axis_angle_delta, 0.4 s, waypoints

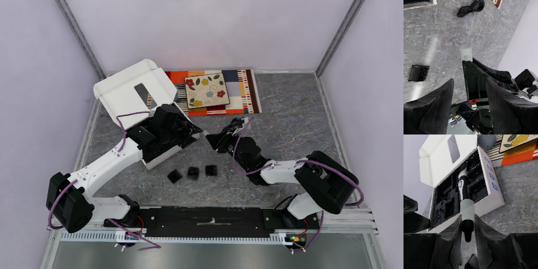R 285 -6 142, 79 60 -10, 37 -60 -71, 15. L 269 48 187, 58 -47 -66, 40 -55 74, 43. Camera -165 -4 944, 49 4 -87, 1 -100 -3

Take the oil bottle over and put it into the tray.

right position: -0.2 -0.2 1.1; rotation: 0.42 -0.90 -0.12 4.2; gripper: 0.7
left position: 1.1 -1.4 -1.0; rotation: -0.32 -0.82 -0.47 1.2; gripper: 4.4
